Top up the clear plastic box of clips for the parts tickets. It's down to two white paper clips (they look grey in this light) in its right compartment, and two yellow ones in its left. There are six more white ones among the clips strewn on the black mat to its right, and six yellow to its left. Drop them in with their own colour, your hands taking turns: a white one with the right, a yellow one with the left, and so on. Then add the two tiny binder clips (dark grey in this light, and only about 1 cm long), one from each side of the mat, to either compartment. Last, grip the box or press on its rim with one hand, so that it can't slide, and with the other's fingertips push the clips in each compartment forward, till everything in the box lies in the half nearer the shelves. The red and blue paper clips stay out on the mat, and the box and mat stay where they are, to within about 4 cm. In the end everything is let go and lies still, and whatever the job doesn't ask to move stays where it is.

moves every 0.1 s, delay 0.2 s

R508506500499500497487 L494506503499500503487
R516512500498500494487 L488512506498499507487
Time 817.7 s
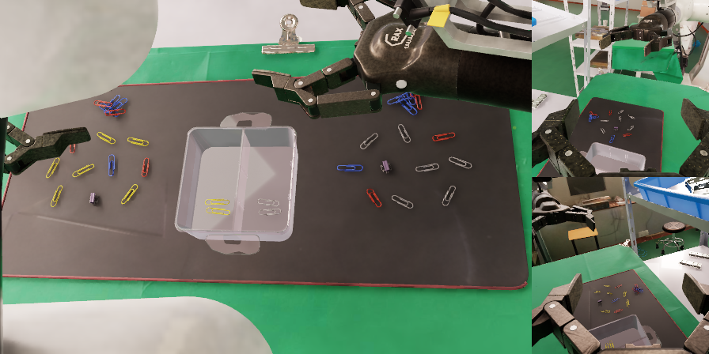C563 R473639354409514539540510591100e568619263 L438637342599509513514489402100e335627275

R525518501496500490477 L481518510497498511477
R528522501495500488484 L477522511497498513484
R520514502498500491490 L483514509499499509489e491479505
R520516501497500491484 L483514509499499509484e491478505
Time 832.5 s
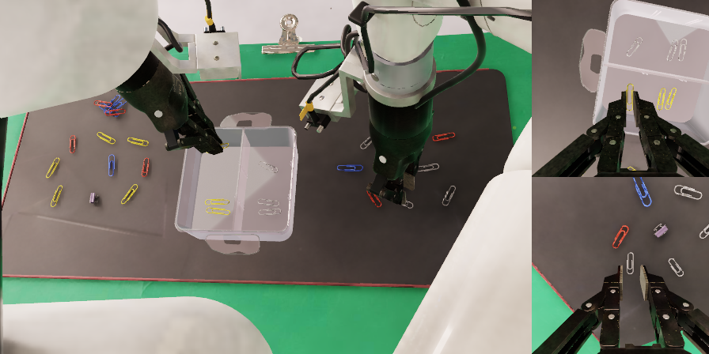C563 R505711341501600500552500586019e543587312 L449699358527596496511493401007e385587327

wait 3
R500503500 L501504501
R500507499 L501509501
R500511499 L500515500
R499512499 L501519499
R499509500 L501515499
R498507500 L501510499
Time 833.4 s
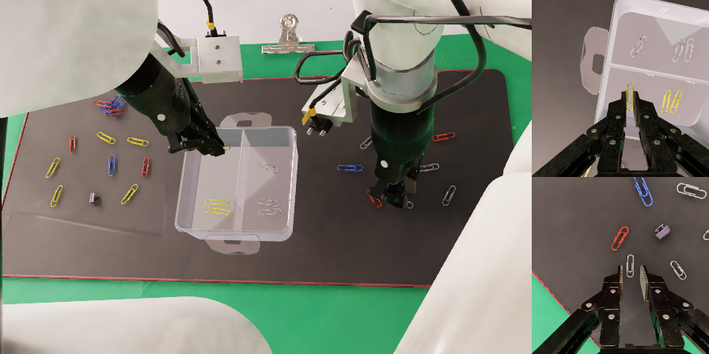C563 R506714341501600500552500585019e543589312 L449703359527596497511493401007e385589327

R499505500 L501504500500500500514
R499505499 L500502499500500500514
R499502500500501500481 L501497499500502500512
R499502500500501500481 L500493499500503500500
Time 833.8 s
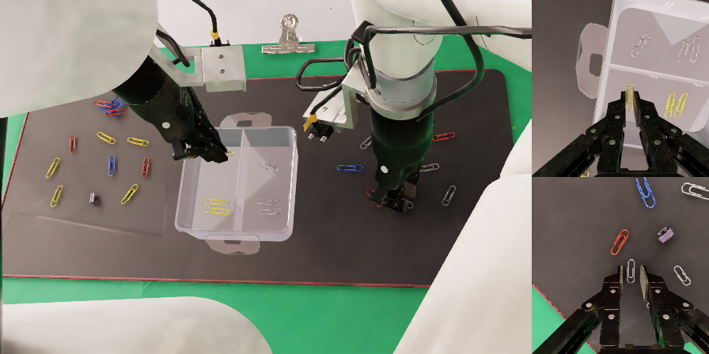C563 R506717341501600500552500585019e542591312 L449706358527596497511493401012e385592327

R498502498499500500489 L499485501501505501500
R499501499499500500494 L499479502502507501500
R498495499500498500493 L492476505503507502500e500489500
R497489499500497500494 L483477507502507504500e499487500
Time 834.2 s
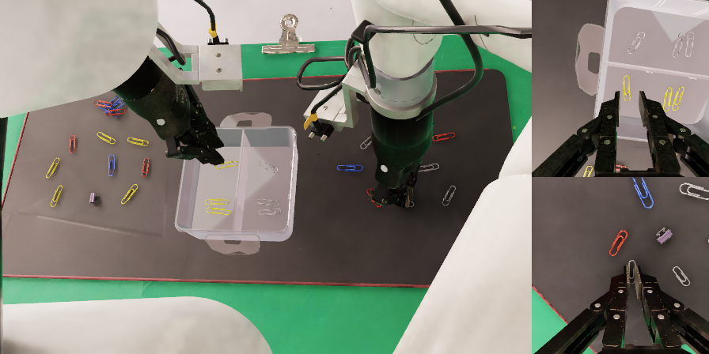C563 R506717341501600500553500585007e542591312 L448703358526596496506494400020e385590327

R491478502500495502494 L473486510502507506500
R484472505500493503494 L470493512502507506500
R475474509501494504494 L474498508502506505500
R469481510501495505494 L476501508501505505500
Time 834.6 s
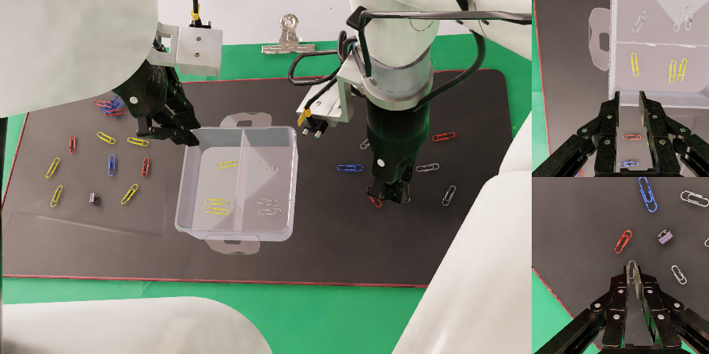C563 R504711341500600499548501588007e542588312 L441696362520598497495497400020e385585327

R467484510501495505494 L478501507501505504500
R467485510501496505494 L479504507501504504500
R465486511501496505494 L480506507501505504500
R465488510501495505494 L479508507501504505500
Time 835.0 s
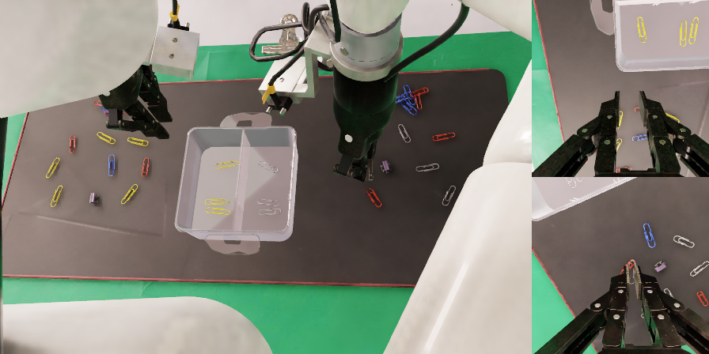C563 R492704346493600501541502591007e538585314 L432696365514599497487499401020e386584327

R464491510501495505494 L481510505501504504500
R464494510501495506494 L484511504500505504500
R466496510501496505494 L484512505500504503500e504502501
R477498506500498503494 L490508503500503502500
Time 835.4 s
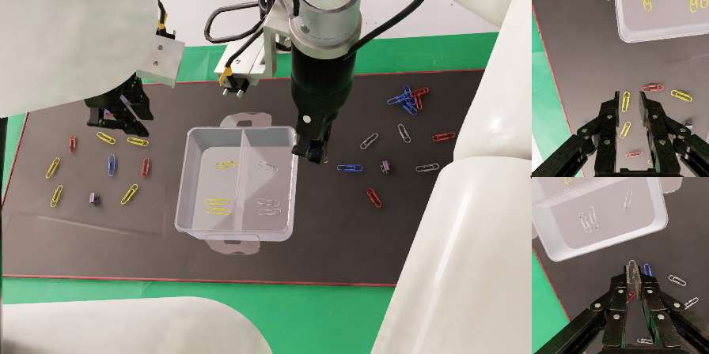C563 R479700351486599502535503594007e532584317 L424699368508600498481500402020e386585327

R480500504501497503494 L495506502500503501500
R482502504501497503494 L496506503501503501500
R483502504501497503494 L495508501500503502500
R486501503501497502494 L495507501500503502500
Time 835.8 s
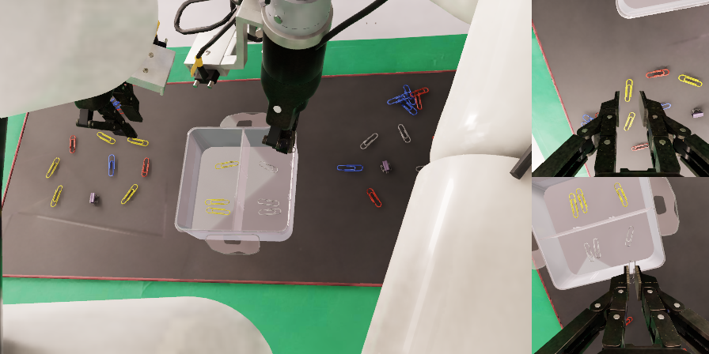C563 R470699354481598503531503595007e528585319 L420702370505600499476500403020e387586327

R488501502 L496505501
R491501501500499501494 L499503500
R493502501500498501494 L499504500500502500500
R494504501 L499505500500503500500
